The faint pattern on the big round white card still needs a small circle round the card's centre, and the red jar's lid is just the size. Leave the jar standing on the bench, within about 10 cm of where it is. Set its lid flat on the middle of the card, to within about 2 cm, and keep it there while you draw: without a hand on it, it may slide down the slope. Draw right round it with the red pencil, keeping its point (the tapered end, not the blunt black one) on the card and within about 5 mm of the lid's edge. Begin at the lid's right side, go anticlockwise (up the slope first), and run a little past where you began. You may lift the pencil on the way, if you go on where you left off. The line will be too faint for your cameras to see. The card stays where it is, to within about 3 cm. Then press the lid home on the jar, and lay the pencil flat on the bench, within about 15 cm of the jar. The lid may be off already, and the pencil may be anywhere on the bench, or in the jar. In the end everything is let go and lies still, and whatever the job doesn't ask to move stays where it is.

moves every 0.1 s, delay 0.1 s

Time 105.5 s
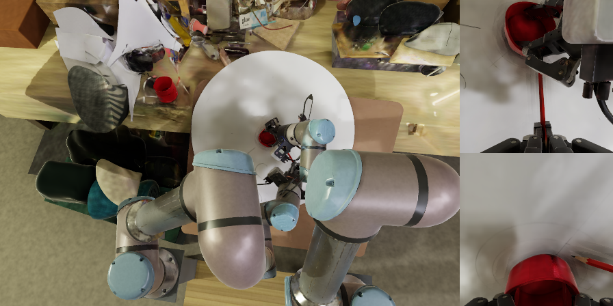C568 R517751366453582532536551422053 L543753338526563573569434532006

R501500500500500500534
R501500500500500499534
R501500500500500499534 L502498502500499496495
R501501500500500499534 L504496505501498492495
R502501501500500499534 L506494507501497489495
R501501501500500500534 L506494509502496487495
R501500501500500500534 L506493510502496487495
R501500501500500500534 L506493511502495487495
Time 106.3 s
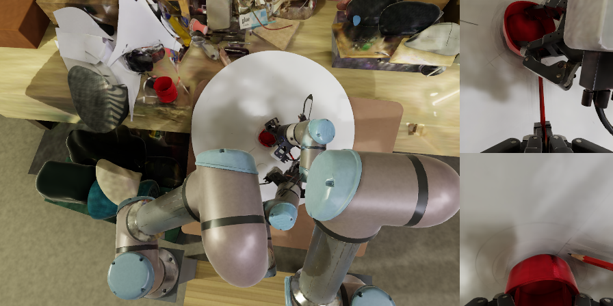C568 R517751366453582532536551422053 L545752340530560574563429532006

R501500500500500500534 L506493512503495487495
R501500500500500500534 L505494512503495488495
R501500500500500500534 L505494512504494488495
R501500501500500500534 L504495513504494489495
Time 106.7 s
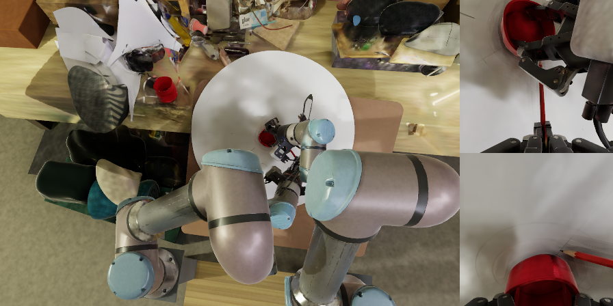C568 R517751366453582532536551422053 L546750342533555577554422533006

R501500501500500500534 L504495513504494490495
R501500501500500500534 L503495513504494491495
R501501501500500500534 L503496513505493491495
R501501501500500500534 L502497513505493492495
